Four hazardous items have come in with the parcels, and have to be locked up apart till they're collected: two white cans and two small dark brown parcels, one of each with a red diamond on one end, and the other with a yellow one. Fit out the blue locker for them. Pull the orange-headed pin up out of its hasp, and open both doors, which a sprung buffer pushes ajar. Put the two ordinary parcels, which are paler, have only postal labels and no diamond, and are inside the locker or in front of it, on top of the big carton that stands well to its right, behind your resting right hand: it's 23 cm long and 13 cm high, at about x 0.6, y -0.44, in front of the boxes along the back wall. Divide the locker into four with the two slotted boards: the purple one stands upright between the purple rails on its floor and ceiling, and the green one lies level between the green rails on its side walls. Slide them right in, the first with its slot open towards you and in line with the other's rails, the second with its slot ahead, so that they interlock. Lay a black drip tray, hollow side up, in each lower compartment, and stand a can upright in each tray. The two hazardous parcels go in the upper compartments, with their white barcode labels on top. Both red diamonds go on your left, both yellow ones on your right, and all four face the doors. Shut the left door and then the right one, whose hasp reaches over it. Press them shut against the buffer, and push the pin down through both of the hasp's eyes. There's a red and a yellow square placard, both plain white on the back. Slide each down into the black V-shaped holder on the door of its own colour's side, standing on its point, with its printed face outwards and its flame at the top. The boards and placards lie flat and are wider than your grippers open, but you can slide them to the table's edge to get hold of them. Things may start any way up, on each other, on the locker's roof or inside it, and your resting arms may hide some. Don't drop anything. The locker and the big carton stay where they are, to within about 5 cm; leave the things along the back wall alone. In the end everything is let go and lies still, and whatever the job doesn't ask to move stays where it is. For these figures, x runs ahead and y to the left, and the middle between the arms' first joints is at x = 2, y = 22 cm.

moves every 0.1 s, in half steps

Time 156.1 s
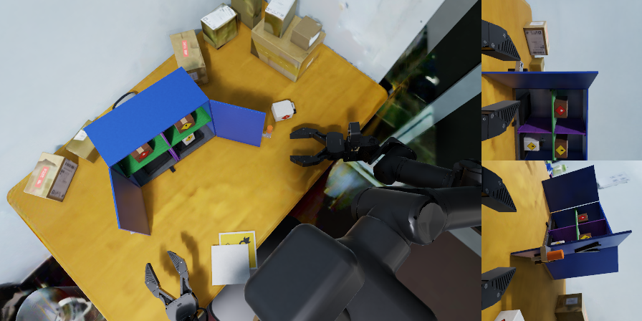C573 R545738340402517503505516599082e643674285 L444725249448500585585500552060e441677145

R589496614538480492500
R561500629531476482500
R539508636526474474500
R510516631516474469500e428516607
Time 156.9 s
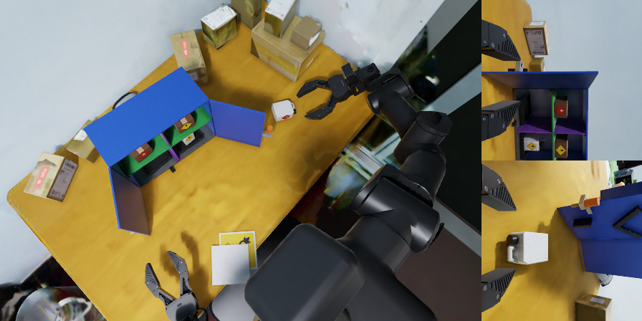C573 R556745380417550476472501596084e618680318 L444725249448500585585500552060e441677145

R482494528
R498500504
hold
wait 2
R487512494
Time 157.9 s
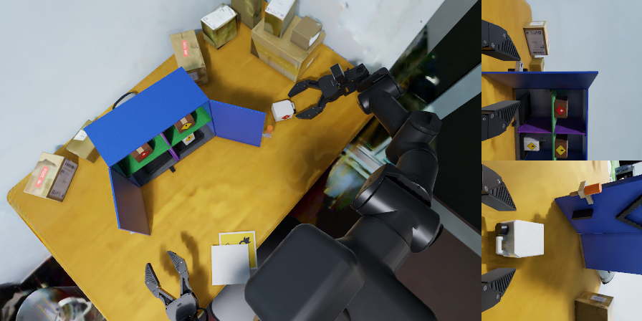C573 R548749380417550476473501596084e613683319 L444725249448500585585500552060e441677145

R466518488
R480510494501498502460
R492504495501498502460
R498500501500500500460
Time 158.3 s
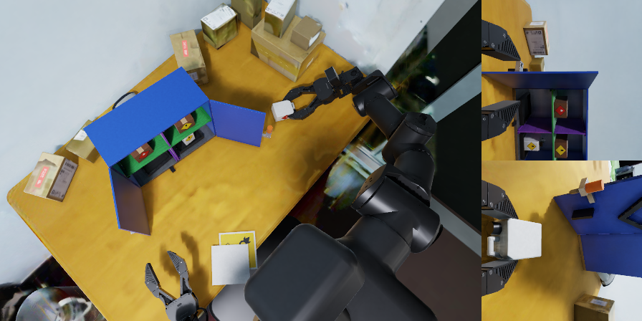C573 R545751379417550476472500596058e612684319 L444725249448500585585500552060e441677145

R500500500500500500469
R500500500500500500471
R500500500500500500471
R500500500500500500471
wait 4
R501472497 L520504535502492511500
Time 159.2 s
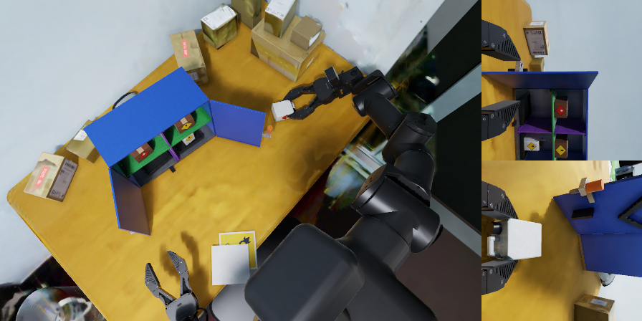C573 R545750379416549476473501596058e614683318 L444726249446500584584502554060e442679147

R500442493499504503490 L539510568501484521500
R509440466497514514490 L557498608496490527500
R519462433489524524490 L553488620489494531500e523562552
R533484403481532529490 L546462627478514533506e504520526
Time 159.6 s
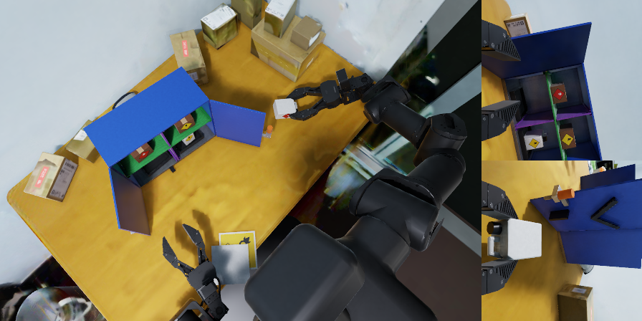C573 R545739372408537487487502599058e629677308 L455726271444495583580523556061e443688158

R533480396478538536490 L540452622466528531506
R533478384473544536490 L527440599459538533507
R529474382469546537490e558508330 L527436583458544534500
R512468374464548533490e544492323 L524448563453544535500
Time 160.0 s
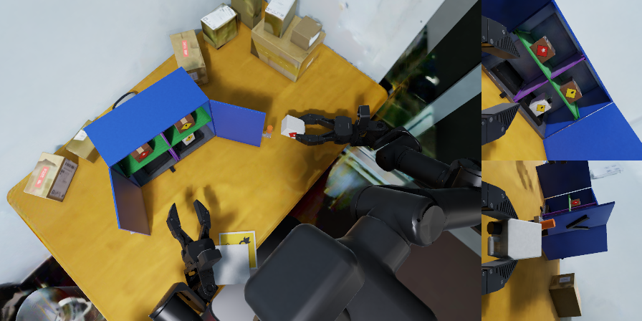C573 R550735351402512513516522596058e643676280 L462720289469515594582555518067e436679161

R496464375461552527490 L527450557453544535500
R460460378461542518490 L530454554452540533500e464456559
R435462390464536506490 L530458559448538531500e465466601
R404460416475524497490e498472423 L532458558456528521505
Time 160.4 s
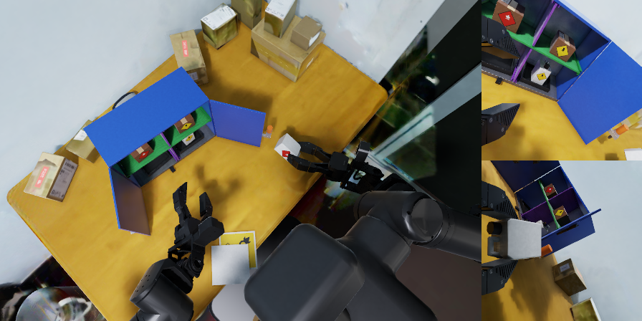C573 R541729329409512540541546579058e646670256 L469716299490548587568567470068e428670173

R389462438479514490490e493496455 L518456555467520516505
R376460465486504485490 L509474532485510510500
R367460478491494482490 L495482518
R361460491495484477490
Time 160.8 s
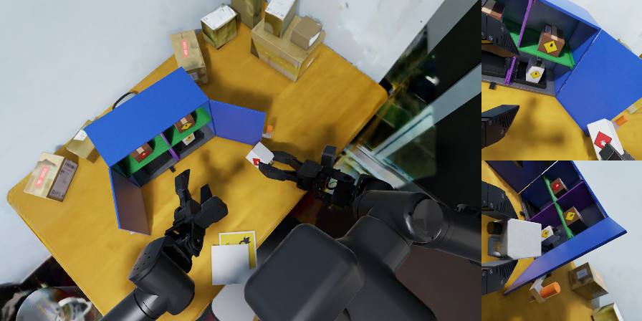C573 R517726322414531540551548572058e644675259 L471712304492557582562568459072e426666186

R359458498496476474490
R369454503499468472490
R379452508499464472490e405566686
R399454510500464474490e390540681
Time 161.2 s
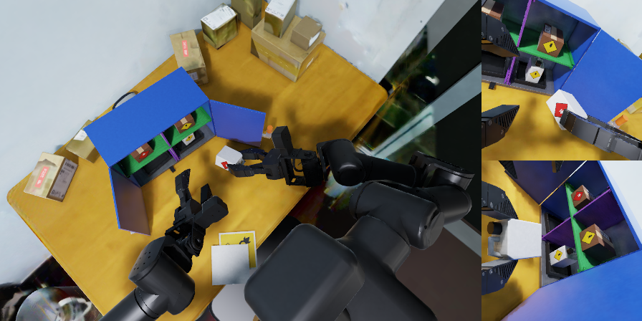C573 R494723320418554518545543579058e631687292 L471712304492557582561568459072e426666186

R410456512500464474490
R428468506496464472490
R439468505496464472490
R451472501494466473490
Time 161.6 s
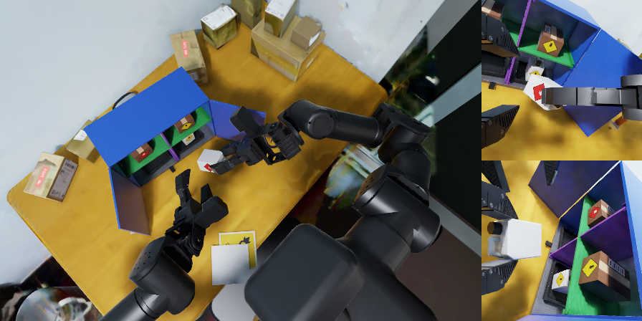C573 R483720318430572493532539586058e607684321 L471712304492557582561568459072e426666186

R456472497493466474490
R462476489491464470490
R464476485490464469490
R466476484489468471490
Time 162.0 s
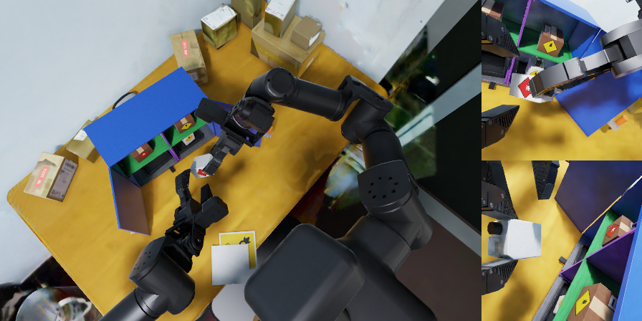C573 R478717314453583471518541589058e581676334 L471712304492557582561568459072e426666187

R471480488491472475490
R482488495496484486490
R489492502e481476507
R498496501e503488505
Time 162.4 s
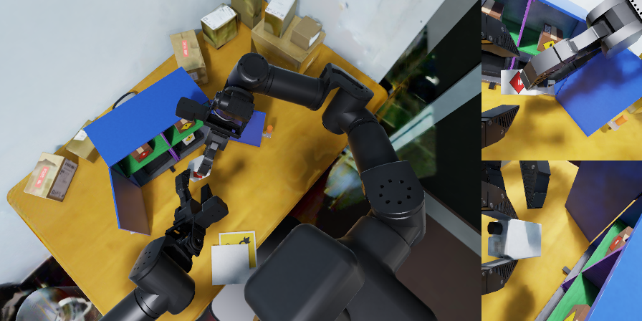C573 R475716312464586464513543589058e568668337 L471712304492557582561568459072e426666187

R499498503
hold
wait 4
L497514514501502497500
L493530530
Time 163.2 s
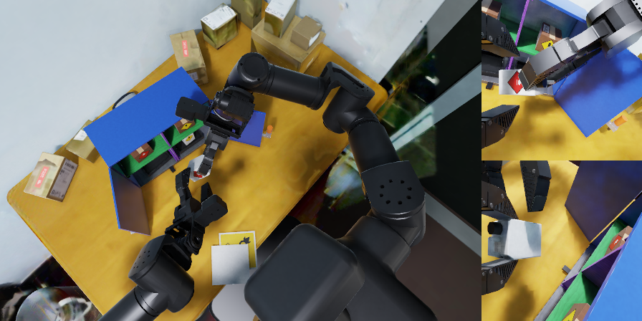C573 R475716313464586464513542590058e569668337 L471714306493556583562567459072e426667187

L492534531
L498528530
L499524529
L499524529
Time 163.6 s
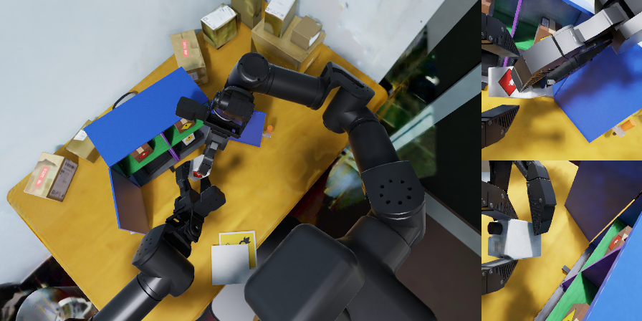C573 R475716313464586464513542590058e569668337 L469719313493556583562567459072e427668191

L500516514499502498460
L502508503499502498460
L499502498500500500460
L497500499500500500465
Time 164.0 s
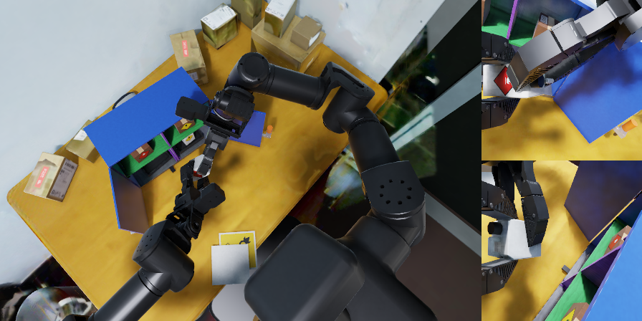C573 R475716313464586465513542590058e569668337 L470720314494556582562567459042e428669192

L499502498500500500471
L499502498500500500471
L501502497500500500471
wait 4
R500500500500500500531
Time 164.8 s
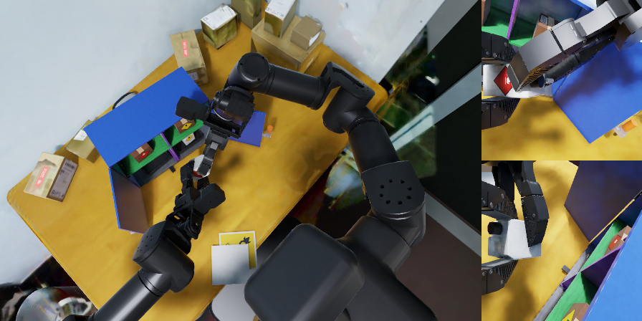C573 R475715313464586465513542590059e569668337 L470720314494556583562567459042e428669192

R500500500500500500531
R500500500500500500527
R500502500500500500512 L499496503
L499496503
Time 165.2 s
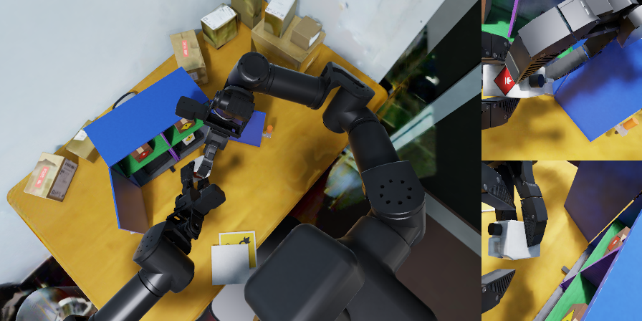C573 R475715313463586464513543590087e569667337 L470721314494557582562567458042e428669192

L499496503
L499496503
L499496503
R512472511 L499496503
R524440523498500501500
R513414520491496523500
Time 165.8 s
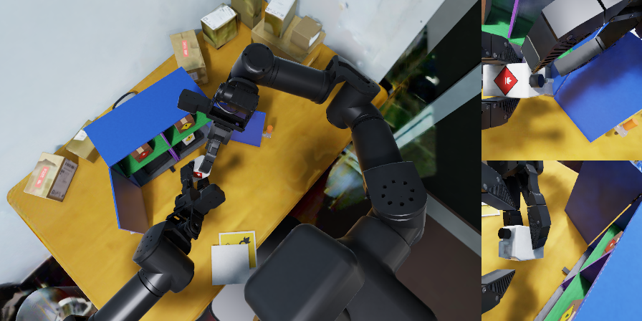C573 R477707314461584462510545589087e571665338 L470720314494556582562567459042e428669191

R499406503481494541500
R486404497475496554500e560542486 L481514496513490487490
R477404498472498560500e552562474 L459528488525480477490
R480402520475504566500 L438556473529466467490
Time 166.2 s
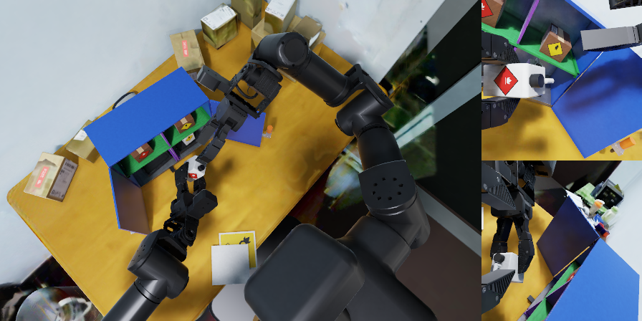C573 R473687313436556448486559580087e581674334 L464722314491545589572564474042e430675183

R484406539475510566500 L439556475534460460490
R510424565481516564500 L444556476531454456490
R532434584490522563500e603562434 L447556479527450457490
R566462593503526550500e640534437 L458550489527450457490e563582484
